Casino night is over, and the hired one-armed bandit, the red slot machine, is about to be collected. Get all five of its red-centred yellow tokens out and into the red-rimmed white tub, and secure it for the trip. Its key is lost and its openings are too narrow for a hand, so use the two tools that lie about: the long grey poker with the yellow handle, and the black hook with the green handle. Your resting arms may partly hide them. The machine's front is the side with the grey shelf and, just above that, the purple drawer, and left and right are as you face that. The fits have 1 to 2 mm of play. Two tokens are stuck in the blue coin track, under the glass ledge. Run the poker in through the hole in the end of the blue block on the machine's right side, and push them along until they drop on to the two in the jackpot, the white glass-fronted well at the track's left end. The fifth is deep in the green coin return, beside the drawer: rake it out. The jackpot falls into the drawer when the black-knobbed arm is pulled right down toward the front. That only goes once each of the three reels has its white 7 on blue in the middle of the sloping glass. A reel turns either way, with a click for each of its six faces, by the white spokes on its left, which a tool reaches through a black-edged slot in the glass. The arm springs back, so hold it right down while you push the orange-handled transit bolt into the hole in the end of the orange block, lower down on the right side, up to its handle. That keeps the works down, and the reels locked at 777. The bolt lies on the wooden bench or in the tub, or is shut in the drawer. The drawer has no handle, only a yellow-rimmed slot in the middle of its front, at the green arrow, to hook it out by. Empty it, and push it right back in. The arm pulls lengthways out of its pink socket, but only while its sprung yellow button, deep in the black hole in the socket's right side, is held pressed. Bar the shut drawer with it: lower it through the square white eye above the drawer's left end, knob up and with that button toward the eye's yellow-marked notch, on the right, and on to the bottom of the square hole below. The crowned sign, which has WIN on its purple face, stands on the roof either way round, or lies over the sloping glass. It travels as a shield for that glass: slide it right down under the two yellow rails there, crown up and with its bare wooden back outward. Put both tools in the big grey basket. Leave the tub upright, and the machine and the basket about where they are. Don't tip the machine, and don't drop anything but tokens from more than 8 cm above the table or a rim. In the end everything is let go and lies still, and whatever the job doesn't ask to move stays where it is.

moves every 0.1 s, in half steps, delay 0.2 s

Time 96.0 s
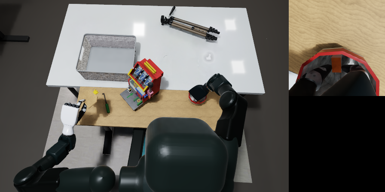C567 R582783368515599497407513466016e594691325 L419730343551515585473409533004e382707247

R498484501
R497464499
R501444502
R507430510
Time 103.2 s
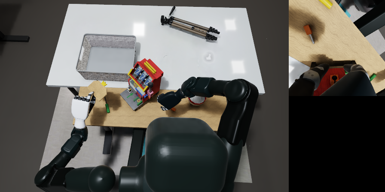C567 R522745344476597507428487432025e586656323 L432723352546503589477404515004e392729249

R452440497499512521500 L525486519520486495500
R471462501502506513500 L520490513513492496500e552554510
R471464505502508513500 L521490512512492497500e561558506
R458456505500514518500 L520486513516486497500
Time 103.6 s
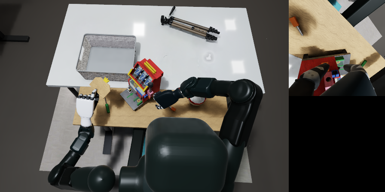C567 R515737343467594508425479437025e588654321 L435721355540494592476403504004e400738251

R446444504499514521500 L525488515518486496500
R468466502499506512500 L519490511513492496500
R466470508501508511500 L511494504505498497500e547532501
R452462512497514517500 L503496501e542528491
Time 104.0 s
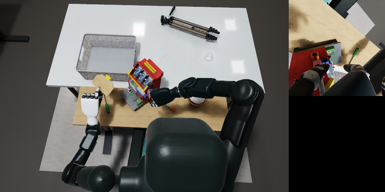C567 R507728343457590510423469444026e588652320 L440719357532483593475404491004e412749254

R443452510497512521500 L496500500
R465474506499506512500
R462480509498508510496
R449472518494514514500 Le535520494
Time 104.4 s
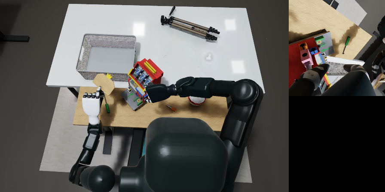C567 R499719346447584512423459451026e588652320 L441718357532481593475404489004e418753254

R435466518494514519500 Le543524492
R436474524494514516500 L496500500
R438482528493514517500
R437482531493514517500e470538521
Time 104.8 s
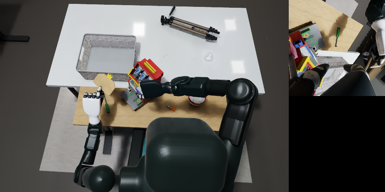C567 R489712349440579514424449461026e584653322 L441718357532481593475404489004e422755253

R437490535490514516500e467546523 Le523512498
R440498541487514515500 Le526512498
R444506541488514512500 L496502500
R458506523493508508500
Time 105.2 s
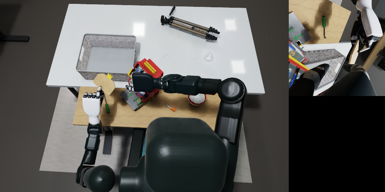C567 R478706357432571517428437472026e578659325 L441718357532481593475404489004e425756253

R464508518495506507500
R468506522495508507500
R470506526496508506500
R474508519496506506500e482532509 Le513506500
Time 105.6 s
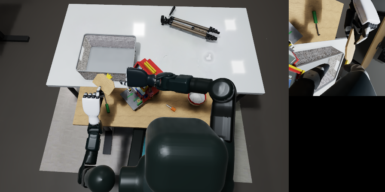C567 R470706363428567518430431480026e572664327 L441718357532481593475404489004e426757253

R478506515495504504500e486530507 Le515506499
R486512511496504502500
R487512511498504501500
R486506507499502503500
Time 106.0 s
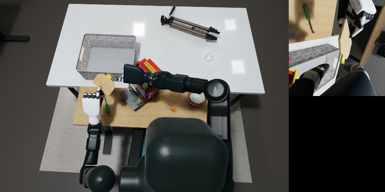C567 R466705367426565520433428485026e569668329 L441718357532481593475404489004e428758253

R485504510499502503500
R486504511497504504500
R489504505
R494504501
